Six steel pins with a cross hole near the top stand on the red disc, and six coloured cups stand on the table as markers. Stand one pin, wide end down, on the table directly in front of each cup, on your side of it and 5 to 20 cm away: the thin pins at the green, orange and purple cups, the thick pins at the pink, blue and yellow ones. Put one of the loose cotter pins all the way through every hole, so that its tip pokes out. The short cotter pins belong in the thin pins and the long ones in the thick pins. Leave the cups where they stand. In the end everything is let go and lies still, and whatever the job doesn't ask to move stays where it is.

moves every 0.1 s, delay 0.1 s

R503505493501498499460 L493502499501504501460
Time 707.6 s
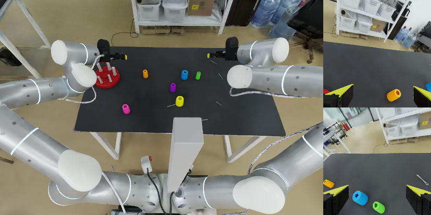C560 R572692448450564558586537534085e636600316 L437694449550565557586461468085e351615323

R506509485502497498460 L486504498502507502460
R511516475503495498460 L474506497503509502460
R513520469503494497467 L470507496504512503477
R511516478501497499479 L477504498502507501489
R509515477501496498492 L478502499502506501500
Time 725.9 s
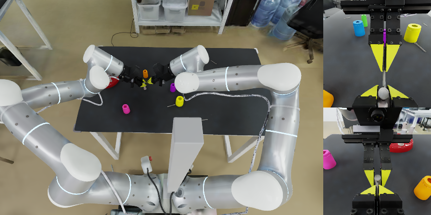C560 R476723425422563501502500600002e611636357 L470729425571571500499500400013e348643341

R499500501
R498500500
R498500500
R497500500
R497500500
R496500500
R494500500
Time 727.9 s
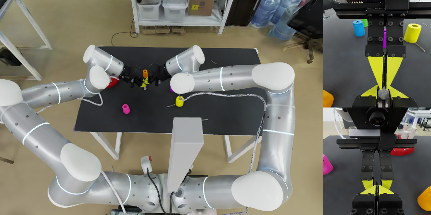C560 R471724426422563502502500600002e607636359 L470729425571571500499500400013e348643341

R500501500500500500518 L500502499500501500518
R500500500500500500513 L500501500500500500514
hold
hold
hold
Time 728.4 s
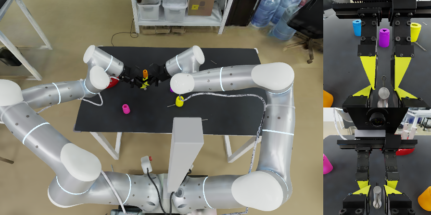C560 R471724426422563501502500600018e607636359 L470730425571571500499501400029e348643341

hold
R504494500 L494491500500500500507
R507487499501500499500 L488482500500500500507
R513487494501498496500 L477476505500498500500
R516491489502496493500 L470475508501497500500
R514495490501497494500 L472481508501497501500
R515499489501497493500 L470485509501496501500
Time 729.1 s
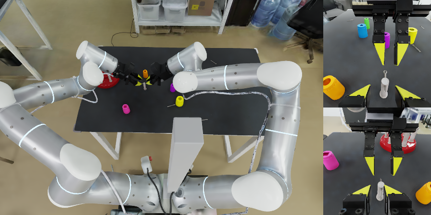C560 R476720423426567500499499600018e609630356 L462722426571570500500500400035e345638336

R516502487501497492500 L467487511500496500500
R517502485502496491500 L462489514500495500500
R518503484502496491500 L460490516501494500500
R519503485502496491500 L461490516501494501500
R519504485502496491500 L461491515500494501500
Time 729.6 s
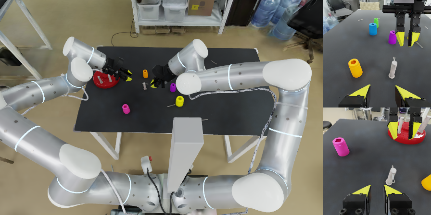C560 R483721417436577498493498600018e610622351 L447718432571571505507500400035e342634329

R518503485502496490500 L461491516501495500500
R518503484501495490500 L460491516501495500500
R518502485501495491500 L460491515500494501500
R518502486502496491500 L461490516501494501500
R519503485502496491500 L461490516501494500500
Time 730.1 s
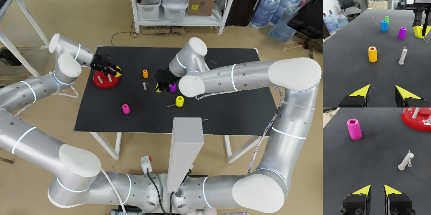C560 R491723410449586495486497599018e610614346 L430715439570571511515500401035e340631324

R518503484502496491500 L461492515500494500500
R518503485501497491500 L460493515500494500500
R518503485501496491500 L460493516501494501500
R517502486502496491500 L459494516501494501500
R516502487502496492500 L460496515501495500500
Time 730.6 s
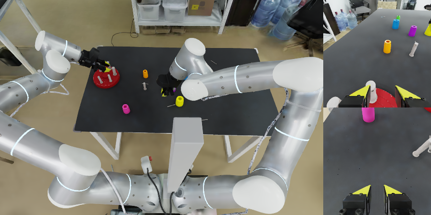C560 R499725403463593494479498598018e609608341 L414712446569571517524500403035e339630321

R515503486501496492500 L459498515501495500500
R514503488501497493500 L462500514500494501500
R512502489501498494500 L466501513500495501500
R511502490501498494500 L471501511500496500500
R510502491501498495500 L475502510500496499500
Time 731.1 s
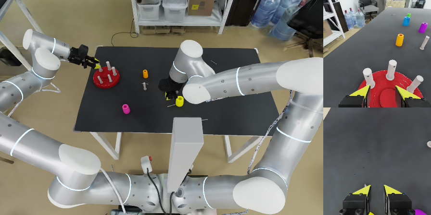C560 R506726398475597494473499596018e609603337 L397712452567571522531501405035e338631320

R506501494500498497500 L484502506
R506501494500499498500 L488502504
R505501495500499498500 L489501504500499500500
R505501495500499497500 L487500506
R505501496 L489500505500498500500
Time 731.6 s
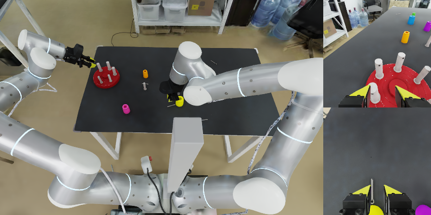C560 R508727395480598494471499596018e608601335 L390713455566571524534500406035e337633321

R504500497 L491500504
R503501497 L495500502
R503501497500499498500 L496500502
R503501497 L496500502
R502500497 L494500502500499500500
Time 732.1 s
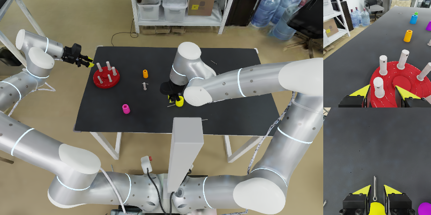C560 R510727394482598494470500595018e608601335 L387713457566571525535500406035e337633321

R503501497500499499500 L494500502
R503501497 L494500502
R502501498 L496500502
R501500498 L498500501
hold
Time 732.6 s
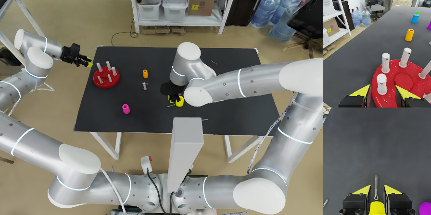C560 R510727394483598494470500595018e608601334 L385713457565571526536500407035e337634321

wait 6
R500503500
R500505500
R500507500
R500508500
R500509499
R500508499
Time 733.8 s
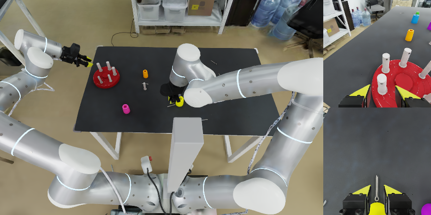C560 R510729394483598494469500595018e608601335 L385713457566571526536500407035e337634321

R500508499
R499508500
R499508500
R500508500
R500508500
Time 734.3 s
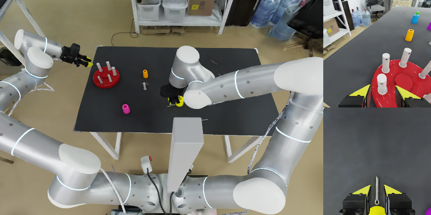C560 R510732393483598494469500595018e606602336 L385713457566571526536500407035e337634321

R500508500
R500508499500501499500
R500509499
R499508499
R499508500
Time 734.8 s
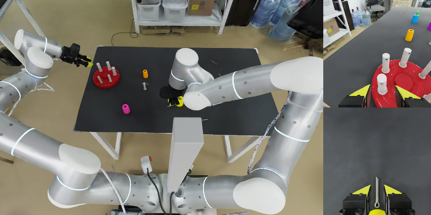C560 R510735393484599495470500595018e605603338 L385713457566571526536500407035e337634321

R499507500
R500507500
R500508500
R500509500
R500508499
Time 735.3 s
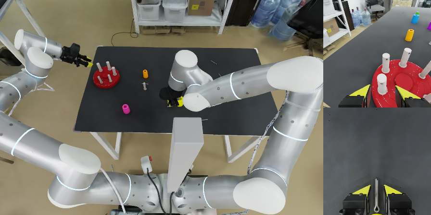C560 R509737393484599495470500595018e603603339 L385713457566571526536500407035e337634321

R500507499500501500492
R500506500500501500492
R501506500500500500495
R500504500
R500505499
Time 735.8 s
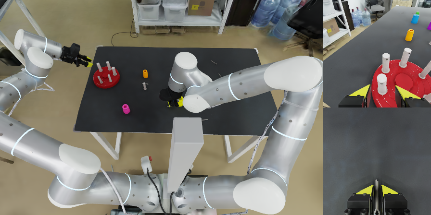C560 R509740393484599495470500595010e602604340 L385713457566571526536500407035e337634321

R500505500
R501506499
R500500500
R500500500500500500500
R500499500
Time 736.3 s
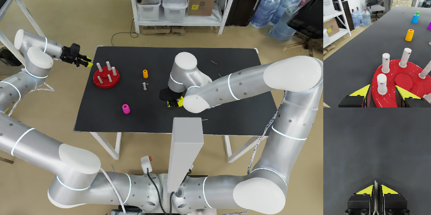C560 R509740393483599495470499595010e602604340 L385713457566571526536500407035e337634321

R499500500
R500500501
hold
R500500500
R501500500499500500500
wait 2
R501500500499501500490
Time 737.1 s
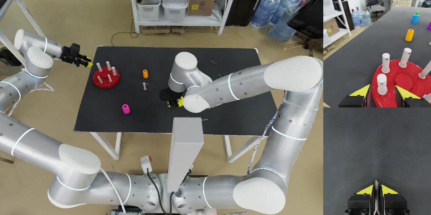C560 R509740393483598495470500595010e602604340 L385713457566571526536500407035e337634321

R501500500499501500490
hold
hold
hold
R500498500
R499495499
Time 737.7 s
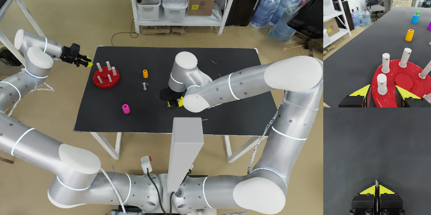C560 R509740393483598494470501596003e603604340 L385713457566571526536500407035e337634321

R496491498
R492488497
R493490498
R495494499
R499498500
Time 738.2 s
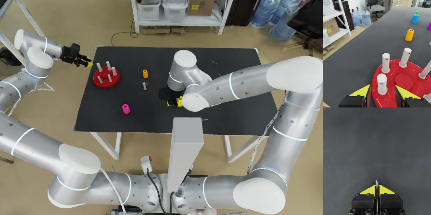C560 R508736392483598494470501596003e603603339 L385713457566571526536500407035e337634321

hold
hold
R490499495501502500498
R480499489501505500498
R471501482500506500498
R468502478500506499498
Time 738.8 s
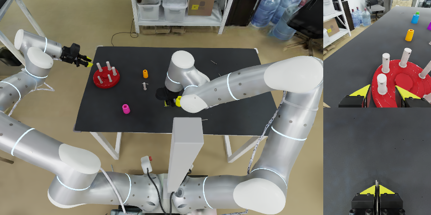C560 R503735391482598496477500597003e599602338 L385713457566571526536500407035e337634321

R476502483500504499498
R478503484500503499498
R476505485500505500498
R478507486
R484510489500500499498
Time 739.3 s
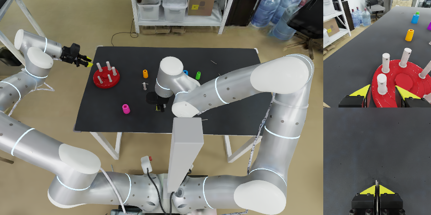C560 R490736384482598497487500599003e589600338 L385713457566571526536500407035e337634321

R491510494
R494509497
R497505499500500500514
R499503499500500500512
R499501500500500500509
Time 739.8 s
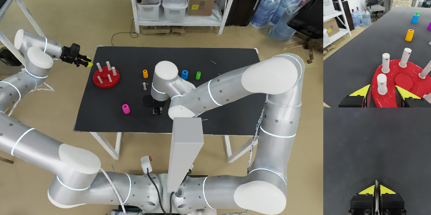C560 R487739381483598497487501599010e583601339 L385713457566571526536500407035e337634321

hold
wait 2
R502493500500500503500
R504486501500500506500
R509486501498501511500
R513490501497501514500
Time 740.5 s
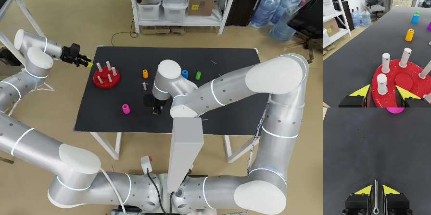C560 R487736382477597497486499599014e588601339 L385713457566571526536500407035e337634321

R518495501496501517500
R520495501496501518500
R521496500495502518500
R518496500495502516500
R512497499496502511500
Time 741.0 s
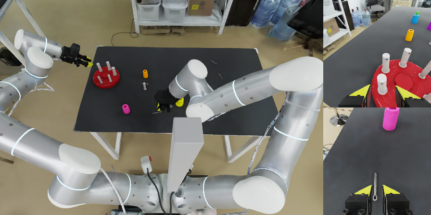C560 R493732383450586494486499599014e609608341 L385713457566571526536500407035e337634321

R509496500497501509500
R507495499498500509500
R507496501498501509500
R505498500499501506500
R504498499498501505500
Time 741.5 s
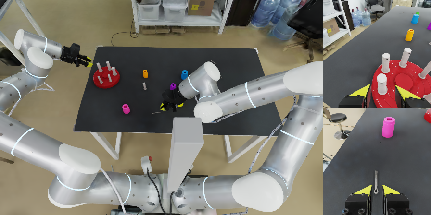C560 R497731383438578492487500599014e624617343 L385713457566571526536500407035e337634321

R504497499499500506500
R505497501499501506500
R505498501498501505500
R504498500498500505500
R502498501499501503500
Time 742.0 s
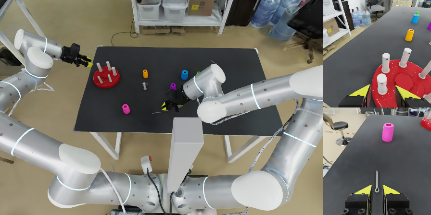C560 R499730383431572491486500599014e631623342 L385713457566571526536500407035e337634321

R501498501
hold
hold
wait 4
R494506499 L507507503499499499500
R488512498 L514515506498499498500
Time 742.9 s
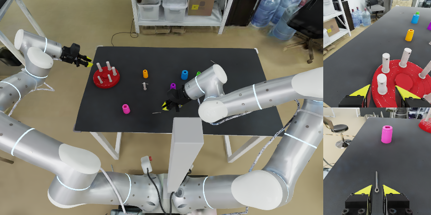C560 R498729383430570492488500599014e631625343 L385713458565571526537500407035e337635322

R484519495 L520520507498500498500
R482521495 L521521507498500498500
R485518496 L517516506
R489515496 L513512504
R493511499 L509508503
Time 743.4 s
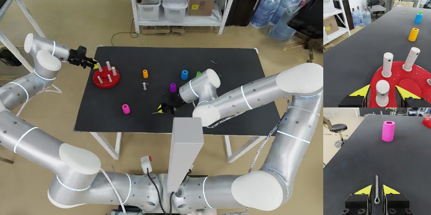C560 R492736382430571491488500599014e623626348 L392721460567570525538497407035e338639326

R495509499 L507506503
R497506500500500500495 L506504502
R498504500500500500495 L505503501
R499503501 L503501501
R499502501 L503501500
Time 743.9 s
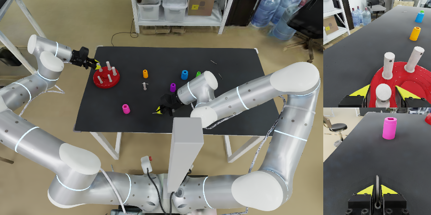C560 R490739381430571491488500599009e620627350 L394723461567570525538497407035e338641328

R500502501 L503501500
R500502500 L502501500
R500502500500500500492 L502501500499500499465
R500502500500500500492 L502500500500500499465
R501502500 L501500501500500500478
R501502500 L501500500500500500482
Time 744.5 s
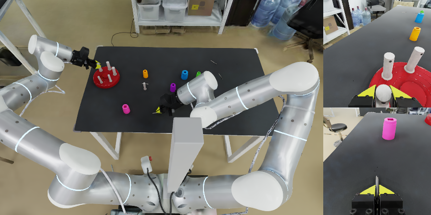C560 R490739382429570491488500599003e619627351 L395724461567570525538496407018e338641328

R501502500 L501500500500500500482
R501502500 L500500500500500500482
R501499500 L500496500
R501496500 L500492500
R501488500 L500481500
R500480500 L499472501
R499476501 L499468502
R499476500 L499470502
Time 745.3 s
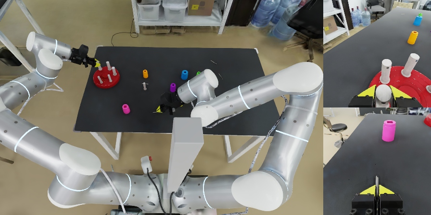C560 R490735382430571491488501599003e621625349 L395718461567570524537495407018e338638327

R499484500 L498481502
R498491500 L498490502
R499497499 L498496501
R499498499 L498497500
R499498499 L498497501
R499498499 L499498501
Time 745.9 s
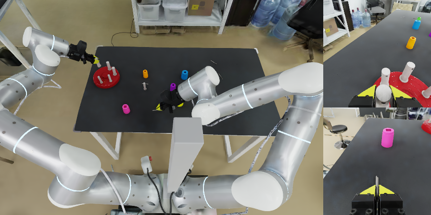C560 R490731382430571491488500599003e623624347 L395712461567570524538496407019e339635326

R500498499
hold
hold
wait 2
R497500496 L505496490500502500490
R494499493500502500498 L510492481500504500490
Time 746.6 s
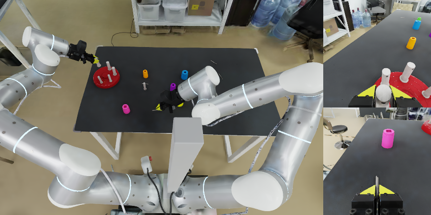C560 R490730382430570491488500599003e622623347 L395711461567570524537496407019e339635325

R491498490500503500498 L515488472500505500490
R491500487500503499498 L517488467500506500490
R493501489 L515489469500505500490
R493502488501502499498 L516491468500505500490
R492500489500504499498 L517492466500506501490
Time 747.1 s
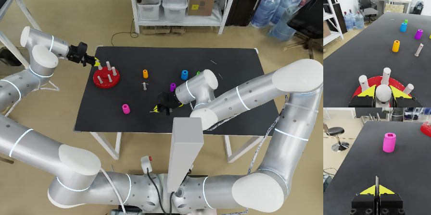C560 R486728378429570496494500600003e614617346 L401706448569569519530497405019e339627318

R491502484500502498498 L519493463500506501490
R493501489 L513495475500504500490
R492501489501502499498 L513498474500504500490
R491499489501504500498 L515499470500505500490
R488500482501503499498 L519499463499506500490
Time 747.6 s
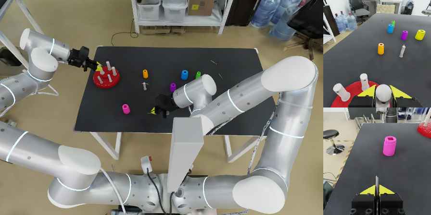C560 R482727374428570500501500600003e601610345 L408702435570570515522498403019e339619310

R492501487 L513499475499504500490
R491501487501501498498 L513501474500504500490
R490499488500504499498 L515502469500505500490
R486498483501503499498 L519503462499506501490
R490500486 L513502474499504501490
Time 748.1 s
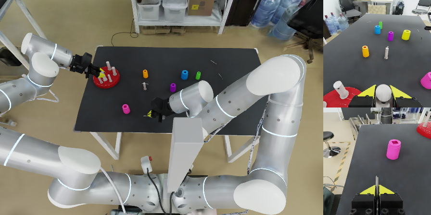C560 R478726369429570505508501600003e586603340 L414701421571570509514498401019e341613303

R491501487501501499498 L512502474500504500490
R491499489500504500498 L515502470500505500490
R487499484501503499498 L518504462499506500490
R490500488 L513503474500504500490
R491500489501501499498 L513502474499504501490
